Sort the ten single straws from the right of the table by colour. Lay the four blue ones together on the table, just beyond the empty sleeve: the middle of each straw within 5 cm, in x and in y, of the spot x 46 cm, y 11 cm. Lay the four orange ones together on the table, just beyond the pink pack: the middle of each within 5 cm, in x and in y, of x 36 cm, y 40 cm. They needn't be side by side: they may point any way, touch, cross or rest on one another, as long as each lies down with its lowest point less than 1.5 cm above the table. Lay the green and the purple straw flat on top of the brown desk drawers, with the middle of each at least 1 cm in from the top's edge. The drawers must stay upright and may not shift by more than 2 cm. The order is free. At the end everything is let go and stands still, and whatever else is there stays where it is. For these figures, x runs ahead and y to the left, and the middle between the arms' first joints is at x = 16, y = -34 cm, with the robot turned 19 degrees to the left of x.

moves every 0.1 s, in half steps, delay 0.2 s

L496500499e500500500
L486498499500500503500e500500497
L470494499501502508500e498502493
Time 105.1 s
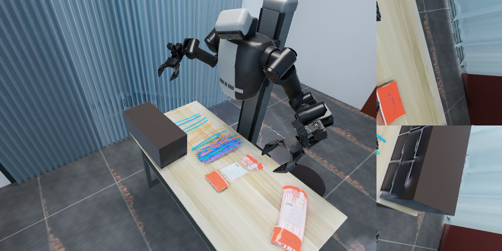C540 R461683586455555430416500554092e570668620 L586687404421558481476500597092e656668495

L453490498500502513500e497502488
L438490497500502516500e497504485
L428488501503504518500e496504479
L418486506507504521500e494504475
L411484508508502522500e494504475
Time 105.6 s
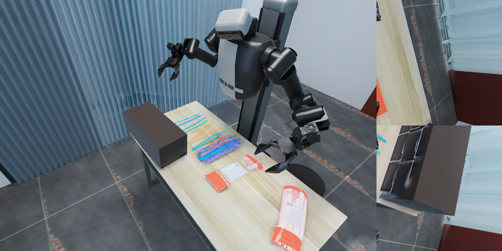C540 R461683586455555430416500554092e570668620 L573684404414549483478496597092e655668492

L403484515510502523500e494504472
L401484521515502523500e492504468
L399486527518502522500e491504467
L400488532522502520500e492504465
L402494542526502516500e490504464
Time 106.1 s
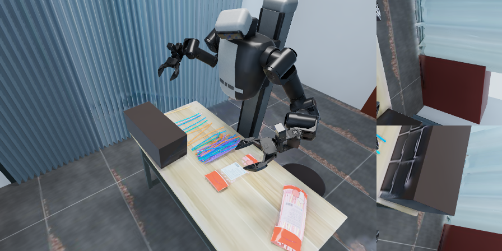C540 R461683586455555430416500554092e570668620 L549680407406531487481480596092e654669485

L407500549528502513500e490502464
L411504557531502509500e491502467
L420514564535502505500e491500467
L428522573537502499500e490500464
L436532580537504492500e490498464
